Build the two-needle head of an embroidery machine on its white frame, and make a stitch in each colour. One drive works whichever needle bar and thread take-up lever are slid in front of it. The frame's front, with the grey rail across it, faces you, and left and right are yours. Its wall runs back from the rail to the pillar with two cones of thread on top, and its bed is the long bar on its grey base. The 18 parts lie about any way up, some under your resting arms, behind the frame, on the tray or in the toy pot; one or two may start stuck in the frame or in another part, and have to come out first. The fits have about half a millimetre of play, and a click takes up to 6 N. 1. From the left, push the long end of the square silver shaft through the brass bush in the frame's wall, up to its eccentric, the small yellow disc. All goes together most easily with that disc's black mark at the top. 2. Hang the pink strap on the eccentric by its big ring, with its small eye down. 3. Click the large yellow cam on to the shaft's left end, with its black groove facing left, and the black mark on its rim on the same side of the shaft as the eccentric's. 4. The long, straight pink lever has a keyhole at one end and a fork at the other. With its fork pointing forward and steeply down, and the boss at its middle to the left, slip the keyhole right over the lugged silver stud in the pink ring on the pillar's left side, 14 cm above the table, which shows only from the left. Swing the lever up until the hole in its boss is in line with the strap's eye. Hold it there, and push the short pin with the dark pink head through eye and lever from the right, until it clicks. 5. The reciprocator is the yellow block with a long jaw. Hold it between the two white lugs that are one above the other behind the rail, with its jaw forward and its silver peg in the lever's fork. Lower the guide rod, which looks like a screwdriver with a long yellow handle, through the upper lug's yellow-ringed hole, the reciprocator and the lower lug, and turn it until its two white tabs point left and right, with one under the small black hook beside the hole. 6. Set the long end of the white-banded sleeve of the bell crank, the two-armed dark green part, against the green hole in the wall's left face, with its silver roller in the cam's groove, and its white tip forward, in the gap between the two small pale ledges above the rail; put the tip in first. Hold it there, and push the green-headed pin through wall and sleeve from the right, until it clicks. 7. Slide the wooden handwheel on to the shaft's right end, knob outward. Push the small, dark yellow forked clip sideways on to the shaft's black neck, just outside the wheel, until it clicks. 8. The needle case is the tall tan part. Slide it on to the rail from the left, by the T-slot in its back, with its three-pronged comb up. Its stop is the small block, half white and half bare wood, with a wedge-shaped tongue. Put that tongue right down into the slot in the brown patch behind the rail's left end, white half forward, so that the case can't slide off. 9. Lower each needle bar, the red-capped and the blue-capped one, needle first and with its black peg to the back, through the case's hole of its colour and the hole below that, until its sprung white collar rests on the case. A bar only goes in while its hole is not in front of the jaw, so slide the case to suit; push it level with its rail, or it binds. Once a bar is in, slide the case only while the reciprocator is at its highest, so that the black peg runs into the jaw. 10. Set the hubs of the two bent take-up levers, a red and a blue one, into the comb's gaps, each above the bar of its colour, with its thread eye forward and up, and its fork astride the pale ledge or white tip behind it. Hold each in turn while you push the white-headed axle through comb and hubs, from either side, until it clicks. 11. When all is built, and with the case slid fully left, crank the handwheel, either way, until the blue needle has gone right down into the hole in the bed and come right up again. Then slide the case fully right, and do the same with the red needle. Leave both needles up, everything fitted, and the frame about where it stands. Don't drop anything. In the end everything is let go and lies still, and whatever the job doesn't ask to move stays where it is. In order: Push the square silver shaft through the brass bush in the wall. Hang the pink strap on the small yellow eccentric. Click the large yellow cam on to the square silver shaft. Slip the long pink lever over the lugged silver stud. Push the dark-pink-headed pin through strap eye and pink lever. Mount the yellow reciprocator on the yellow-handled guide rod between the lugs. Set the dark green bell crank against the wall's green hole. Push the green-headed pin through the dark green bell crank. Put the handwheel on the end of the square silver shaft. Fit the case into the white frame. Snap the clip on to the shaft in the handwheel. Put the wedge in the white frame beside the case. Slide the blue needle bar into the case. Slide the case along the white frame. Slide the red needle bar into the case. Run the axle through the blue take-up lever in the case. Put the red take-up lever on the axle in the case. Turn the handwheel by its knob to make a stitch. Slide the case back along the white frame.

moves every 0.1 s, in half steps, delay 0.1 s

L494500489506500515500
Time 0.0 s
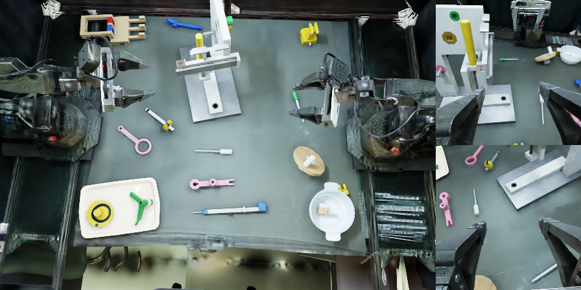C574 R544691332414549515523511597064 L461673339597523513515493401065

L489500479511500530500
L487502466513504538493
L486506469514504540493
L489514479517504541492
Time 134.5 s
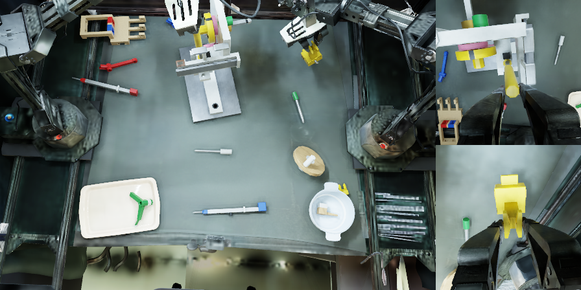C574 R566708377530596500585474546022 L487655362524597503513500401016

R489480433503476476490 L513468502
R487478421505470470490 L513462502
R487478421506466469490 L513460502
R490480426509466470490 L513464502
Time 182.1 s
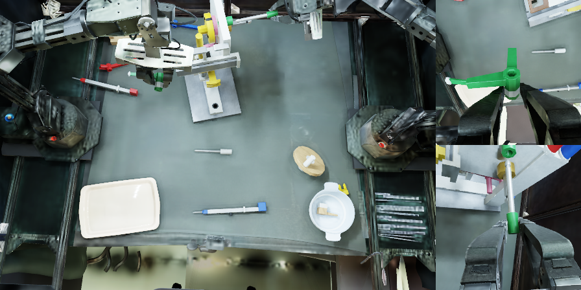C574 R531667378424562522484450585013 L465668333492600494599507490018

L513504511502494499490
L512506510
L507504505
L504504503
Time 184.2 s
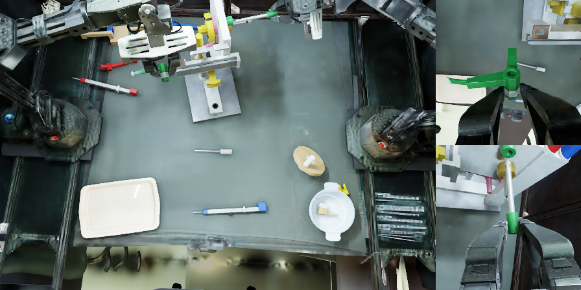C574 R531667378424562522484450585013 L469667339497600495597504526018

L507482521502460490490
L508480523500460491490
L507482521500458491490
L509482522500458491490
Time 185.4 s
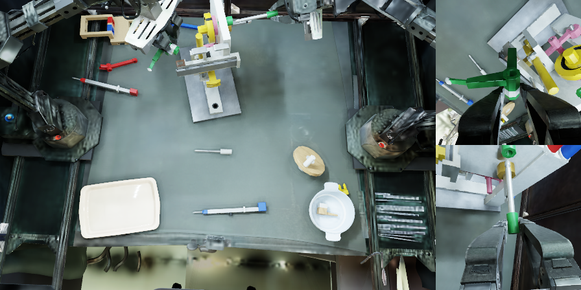C574 R531667378424562522484450585013 L474660353514599499544495590018

L519488528495460491490
L523490531495460491490
L525490534495458491490
L531492533495460491490
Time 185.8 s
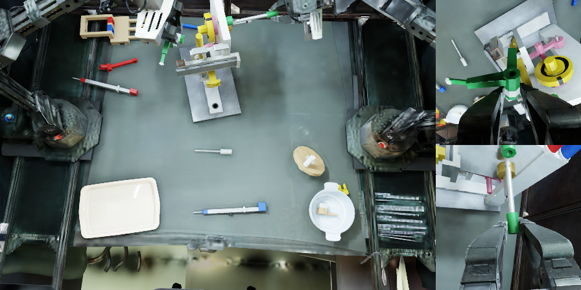C574 R531667378424562522484450585013 L477659358519598501518495598018

L535494536495460491490
L542500537497464490490
L544502536497468490490
L540502529497476490490
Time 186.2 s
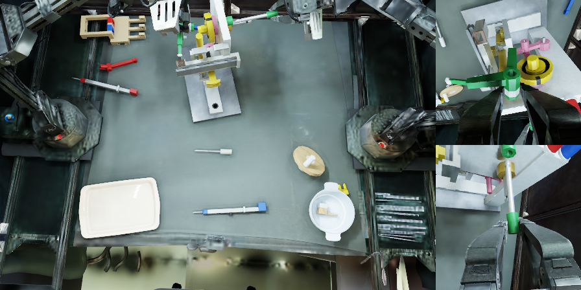C574 R531667378424562522484450585013 L484659365523597504494497600018

L526500520497486495490
L523502513498492496490
L523502508498494496490
L522504507498496496490
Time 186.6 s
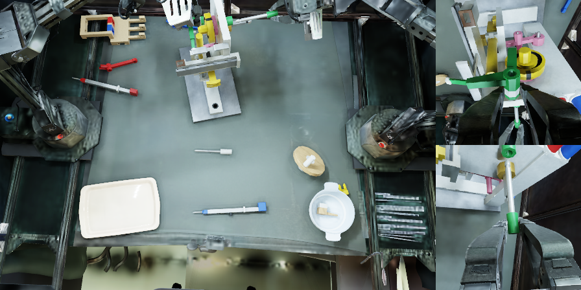C574 R531667378424562522484450585013 L489660368524597505486499599018

L519502506498496496490
L516498505
L516498505500498496490
L516500505500496496490
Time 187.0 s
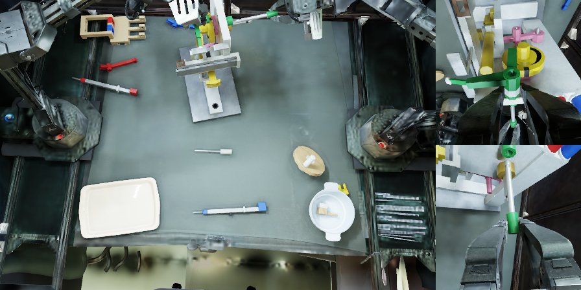C574 R531667378424562522484450585013 L491661370525597505483499599018

L515498503
L509496500
L504494498
L501494497
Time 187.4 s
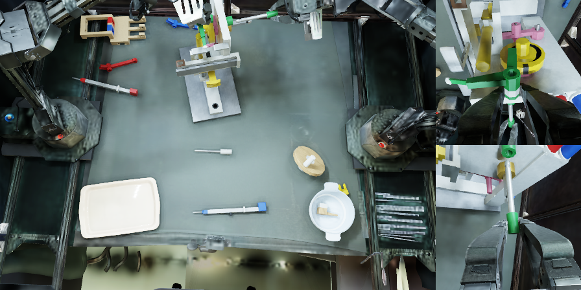C574 R531667378424562522484450585013 L493662371526596506482499598018

L502494499
L502494499
L501496497
L501496497
hold
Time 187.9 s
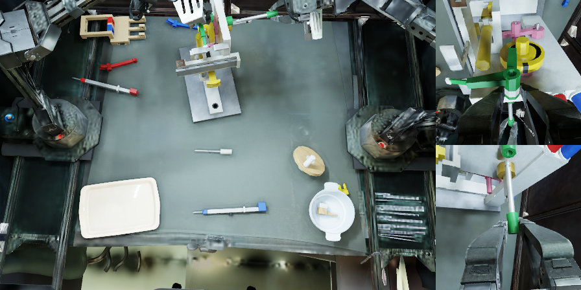C574 R531667378424562522484450585013 L493661371527596506482499598018

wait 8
L504510500499500507490
L509516500498500513490
L512524501495500516490
L511526499496500514490
L508526498498500510490
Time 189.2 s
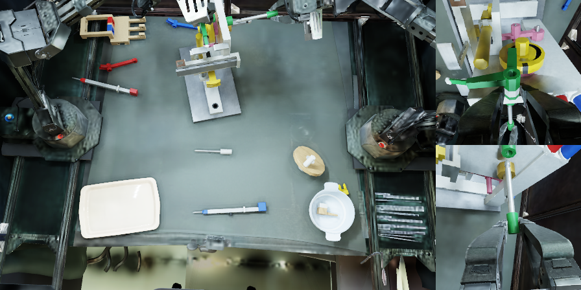C574 R531667378424562522484450585013 L494663371521598504482500598018

L505522497499500507490
L504522495
L504526495
L503524494
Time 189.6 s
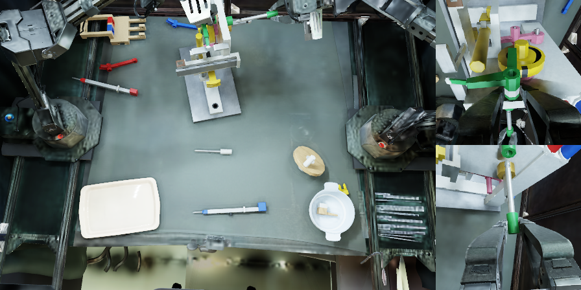C574 R531667378424562522484450585013 L495665372519598504481499598018

L501520493
L500516496
L502514495
L499512494
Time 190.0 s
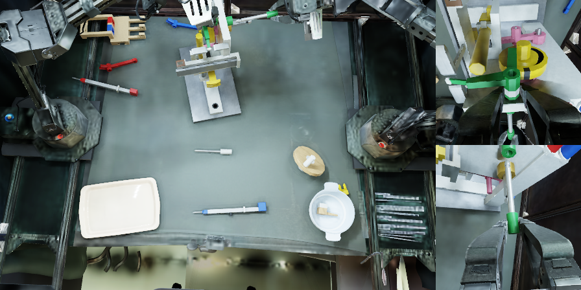C574 R531667378424562522484450585013 L495666372519598504482500598018

L500512496
L500510496
L502508495
L501506497
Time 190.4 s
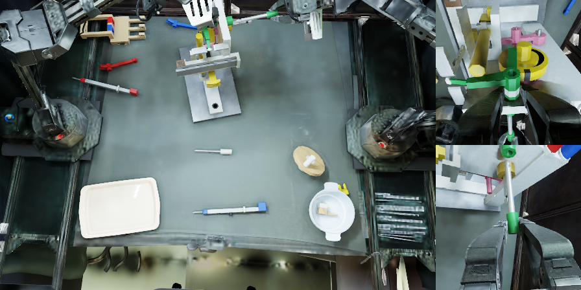C574 R531667378424562522484450585013 L495667372518598504481499598018

L501504497
hold
hold
hold
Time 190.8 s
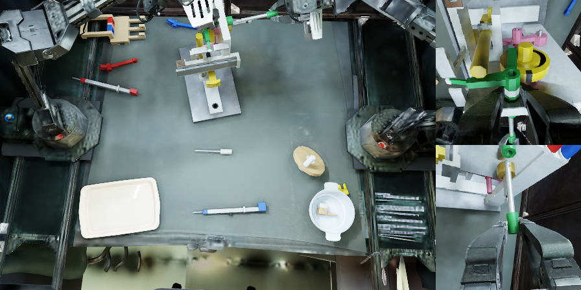C574 R531667378424562522484450585013 L495668371518598504482499598018

hold
L500500500500500496490
L502498499502500490490
L504492500503500485490
L505484502505500479490
L503486501503500485490
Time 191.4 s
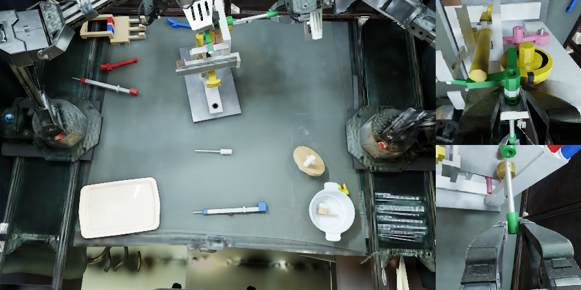C574 R531667378424562522484450585013 L496669371523597505481499598018

L501488502502500490490
L502488504
L503488501
L503488501
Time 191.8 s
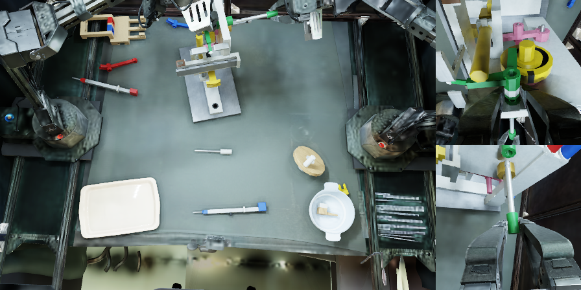C574 R531667378424562522484450585013 L496669371525597506481499598018

L503490501
L501490502
L501492502
L501494502
L503494501
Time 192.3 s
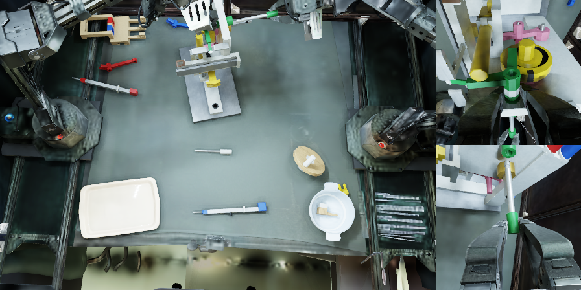C574 R531667378424562522484450585013 L496668371526596505482500598018

L501494502
L501494502
L500494500
L502496499
hold
L501506502
L501504502
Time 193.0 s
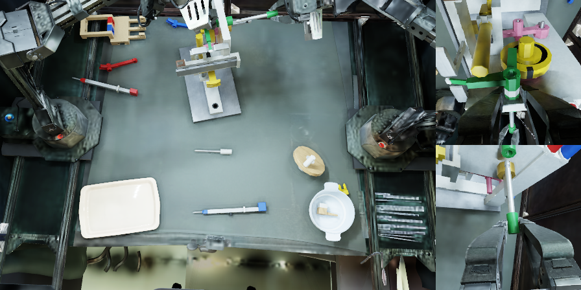C574 R531667378424562522484450585013 L496667371528596506482499598018

R495500498 L501506502
R489496497501502502490 L500506500
R490496498 L501504502
R492496498 L501504502
R495498498 L500506500
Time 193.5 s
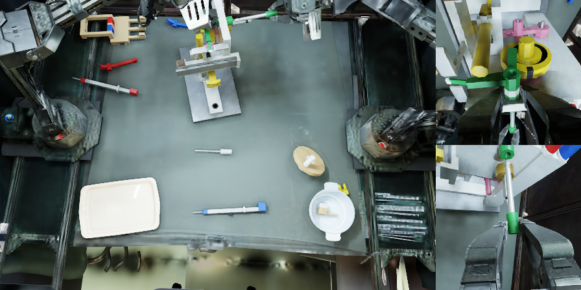C574 R530667378424561523485449585013 L496667371528596506482499598018

R495498498 L500506500
R495498498 L500506500
R495498498 L500506500
R497498499
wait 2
